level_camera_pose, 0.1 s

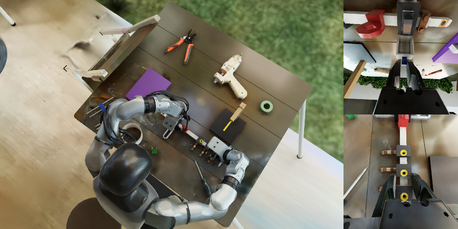R 151 1220 225, -51 76 40, 61 -1 80, 30. L 40 1165 381, 23 92 32, -82 1 58, 11. Camera 1237, -1 96 29, 100 1 0
R538805306449576540561499580030 L510791345523592532418501558011

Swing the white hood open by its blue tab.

R537805306448577537559501581000 L509792345522592532418500558008
